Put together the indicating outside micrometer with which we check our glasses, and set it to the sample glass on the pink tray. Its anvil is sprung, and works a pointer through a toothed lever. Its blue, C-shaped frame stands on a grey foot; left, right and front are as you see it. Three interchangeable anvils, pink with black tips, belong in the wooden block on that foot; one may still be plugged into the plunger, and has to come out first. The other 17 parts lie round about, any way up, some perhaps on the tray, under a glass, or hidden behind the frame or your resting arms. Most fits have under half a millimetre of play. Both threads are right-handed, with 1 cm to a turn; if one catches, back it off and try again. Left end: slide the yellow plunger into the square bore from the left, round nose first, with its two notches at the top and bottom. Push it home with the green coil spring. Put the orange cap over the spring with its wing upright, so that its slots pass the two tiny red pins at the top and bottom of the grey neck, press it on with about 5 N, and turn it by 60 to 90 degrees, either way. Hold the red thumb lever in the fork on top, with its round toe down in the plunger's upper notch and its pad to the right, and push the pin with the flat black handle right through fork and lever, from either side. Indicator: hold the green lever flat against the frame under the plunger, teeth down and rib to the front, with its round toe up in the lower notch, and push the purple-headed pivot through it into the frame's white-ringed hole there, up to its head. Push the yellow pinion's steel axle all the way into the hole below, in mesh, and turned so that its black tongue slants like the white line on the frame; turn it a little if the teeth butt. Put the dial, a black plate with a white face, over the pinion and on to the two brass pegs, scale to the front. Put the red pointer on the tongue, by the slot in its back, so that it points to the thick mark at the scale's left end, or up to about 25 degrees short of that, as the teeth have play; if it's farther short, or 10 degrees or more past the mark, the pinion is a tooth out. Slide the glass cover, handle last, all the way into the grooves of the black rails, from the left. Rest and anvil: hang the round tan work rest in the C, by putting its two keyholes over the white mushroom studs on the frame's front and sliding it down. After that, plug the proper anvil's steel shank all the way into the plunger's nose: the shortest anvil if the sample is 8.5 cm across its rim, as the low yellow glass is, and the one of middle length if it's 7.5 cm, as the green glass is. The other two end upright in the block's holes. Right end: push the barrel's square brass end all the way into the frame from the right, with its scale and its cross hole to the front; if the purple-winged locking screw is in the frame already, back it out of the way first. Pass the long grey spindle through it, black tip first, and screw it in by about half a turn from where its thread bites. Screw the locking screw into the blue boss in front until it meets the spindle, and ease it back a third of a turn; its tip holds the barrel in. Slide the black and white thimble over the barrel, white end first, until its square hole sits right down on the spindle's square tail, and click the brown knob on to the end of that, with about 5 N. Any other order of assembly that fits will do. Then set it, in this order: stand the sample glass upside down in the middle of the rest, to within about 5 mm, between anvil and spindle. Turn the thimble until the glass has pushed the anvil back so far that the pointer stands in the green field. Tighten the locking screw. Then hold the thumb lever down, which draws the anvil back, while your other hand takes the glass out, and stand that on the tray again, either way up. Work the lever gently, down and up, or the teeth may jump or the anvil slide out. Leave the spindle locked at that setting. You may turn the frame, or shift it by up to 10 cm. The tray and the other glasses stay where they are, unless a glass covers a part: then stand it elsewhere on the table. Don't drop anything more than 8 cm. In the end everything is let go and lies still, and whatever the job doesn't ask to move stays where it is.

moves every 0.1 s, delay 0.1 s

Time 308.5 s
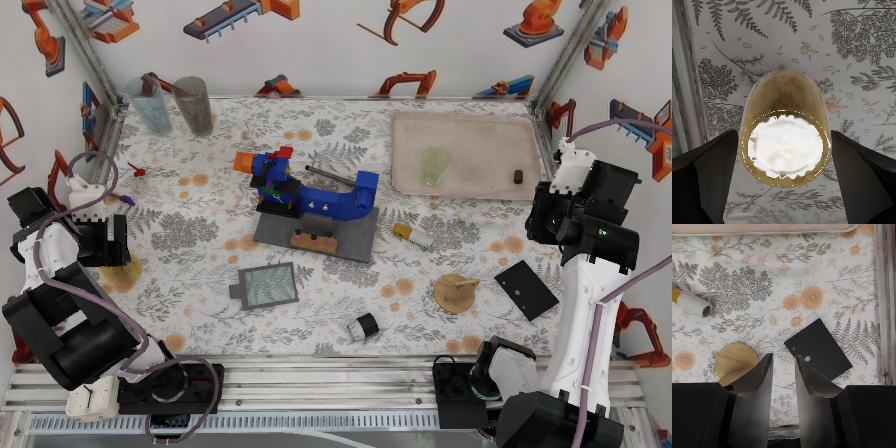C560 R599683356506572569600500491017 L391720355500586550600499502071

L501500499500501500460
L501500499500501500460
L501500499500500500460
hold
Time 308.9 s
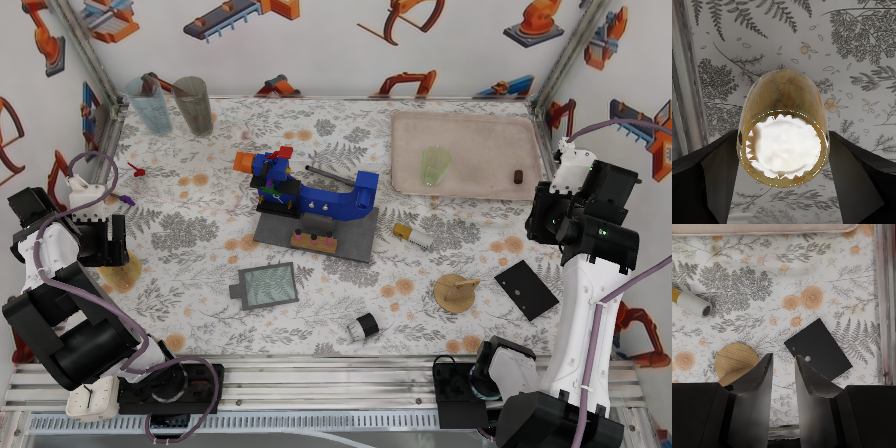C560 R599683356506572569600500491017 L391720355500586550600499502068

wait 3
L503497497498500498490
L506494494497500497490
L508482491495500496490
L509470489494500495490
L503458503497498498490
L495449520501496501490
L496458533502495502490
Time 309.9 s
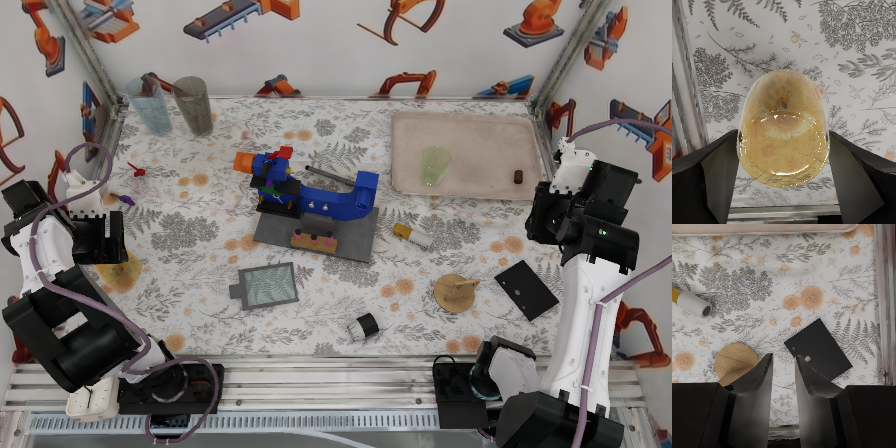C560 R599683356506572569600500491017 L392714355502588547600497501068

L499471539501495501490
L501486540499495499490
L500494528498495498490
L500494531499495499490
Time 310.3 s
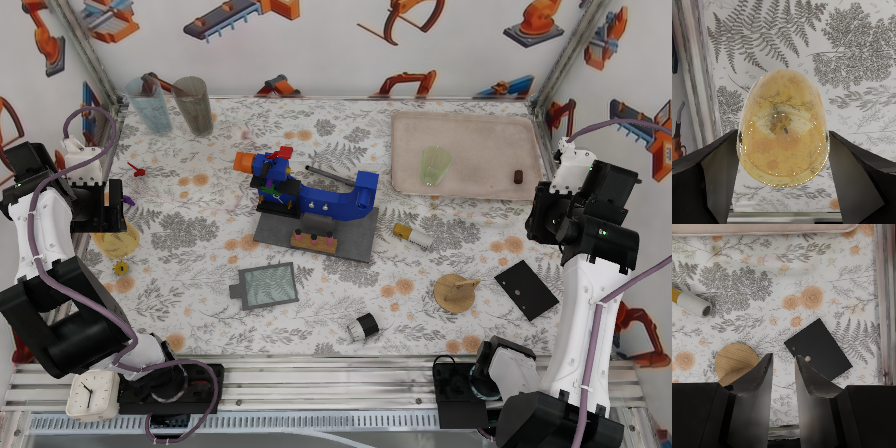C560 R599683356506572569600500491017 L393705368500587549600499502068

L503493537500495500490
L507493547501497500490
L504494537501497501490
L502495538502496501490
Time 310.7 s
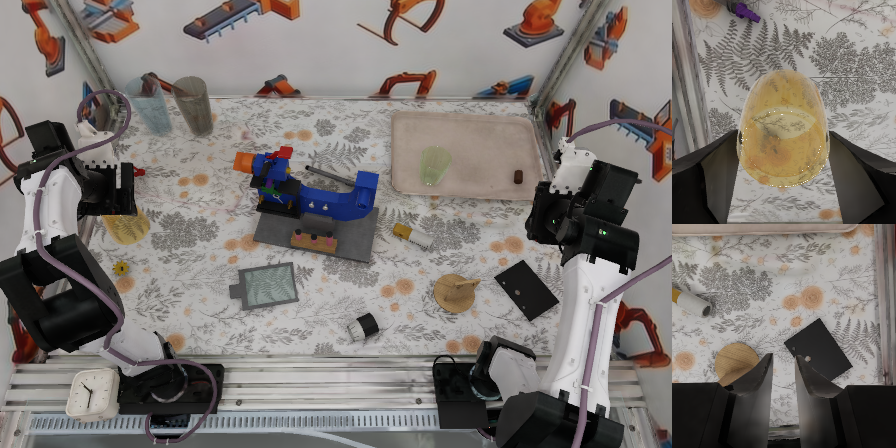C560 R599683356506572569600500491017 L397706376501588547600498502068

L502495542502496501490
L506495552503497501490
L509497555503497501490
L509498553503497501490
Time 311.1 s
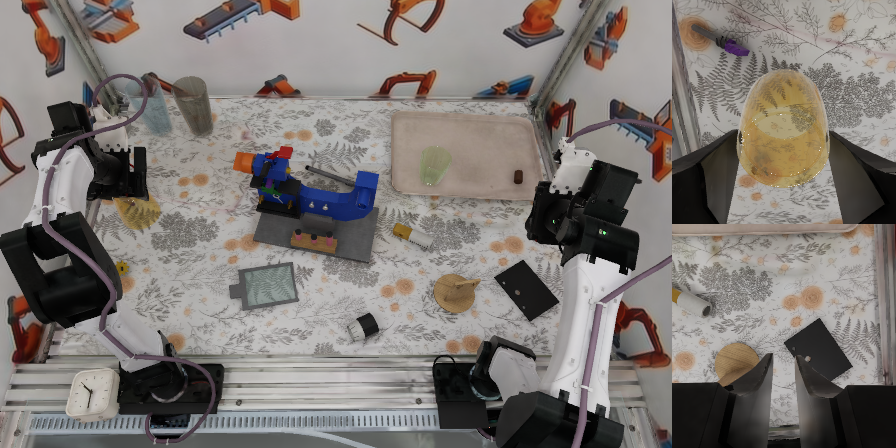C560 R599683356506572569600500491017 L401707386502589546600497502068

L508498552503497501490
L508499552503496501490
L509501552503496501490
L511503551503496501490
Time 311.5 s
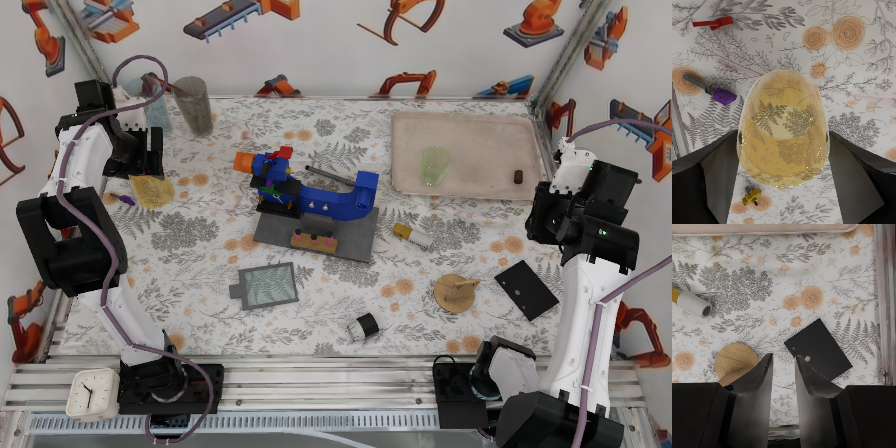C560 R599683356506572569600500491017 L406708401502589546600498501068

L507502538503496501490
L510505535502496501490
L512506537503496500490
L515508543503496501490
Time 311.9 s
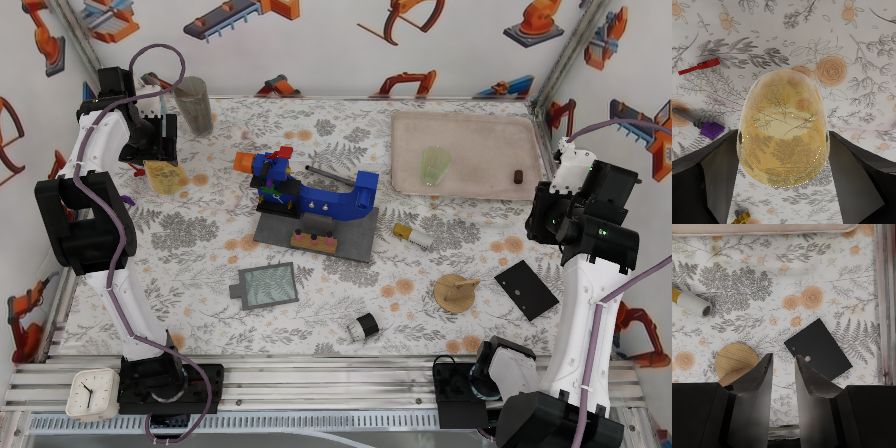C560 R599683356506572569600500491017 L410710411501588547600498502068

L513507535503497500490
L512507530503499500490
L509504527503500500490
L507503527504500501490
